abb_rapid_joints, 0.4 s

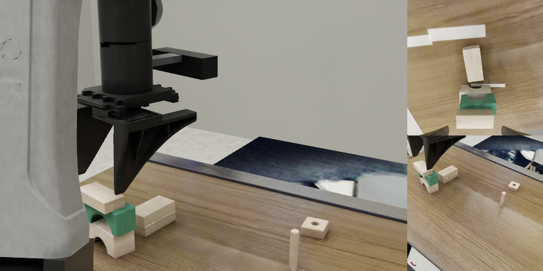R joints 25 108 84 -67 0 42, 270 158 94, -2 -1 -100, -29 -96 1, 74. Camera -187 -228 337, 83 46 -32, 48 -87 0
MoveAbsJ [25.1,107.8,83.7,-67.1,0.0,41.9], vmax, fine, tool0;
g_MoveTo 74.0;

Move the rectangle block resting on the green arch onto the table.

MoveAbsJ [25.1,108.4,80.3,-63.0,-0.1,41.9], vmax, fine, tool0;
g_MoveTo 73.7;
